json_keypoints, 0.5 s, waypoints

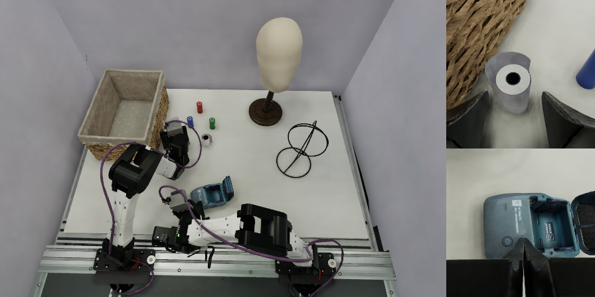R 187 61 60, 93 -5 -35, 13 -88 45, 0. L 507 196 22, 92 34 -19, 34 -94 -1, 57. Camera -134 -28 991, 51 1 -86, 2 -100 0
{"right": {"points": [75.4, 66.8, 102.1, 186.2, 69.7, 55.2, 188.7, 52.1, 64.3]}, "left": {"points": [396.7, 155.5, 45.3, 520.5, 159.7, 21.9, 494.3, 232.1, 22.9]}}

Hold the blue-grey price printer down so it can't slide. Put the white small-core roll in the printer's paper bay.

{"right": {"points": [72.8, 64.8, 89.8, 183.6, 67.6, 42.6, 186.1, 49.9, 51.8]}, "left": {"points": [396.9, 155.4, 73.5, 512.7, 181.4, 50.5, 502.4, 209.9, 50.9]}}
